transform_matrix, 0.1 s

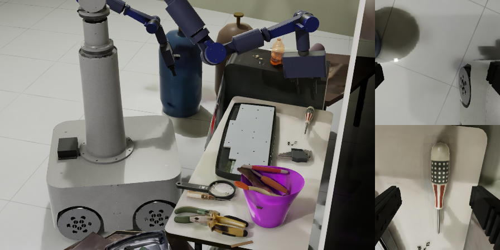R 734 -431 108, 16 -7 -98, 90 -39 18, 53. L 323 411 -199, 31 -2 -95, -2 -100 1, 82. Base. Head -56 50. Camera 74 -2188 1105, 10 84 -53, 99 -12 0
right matrix: 0.395 0.904 0.164 0.734 0.919 -0.389 -0.071 -0.431 -0.001 0.179 -0.984 0.108; gripper: 0.053
left matrix: 0.952 -0.018 0.305 0.323 -0.012 -1.000 -0.020 0.411 0.306 0.015 -0.952 -0.199; gripper: 0.082
base: 0.000 0.000 0.000
head: -0.983 0.871

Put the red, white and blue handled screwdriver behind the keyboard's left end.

right matrix: 0.395 0.904 0.166 0.723 0.919 -0.388 -0.071 -0.430 0.000 0.181 -0.983 0.127; gripper: 0.054
left matrix: 0.952 -0.019 0.306 0.323 -0.013 -1.000 -0.020 0.411 0.306 0.015 -0.952 -0.199
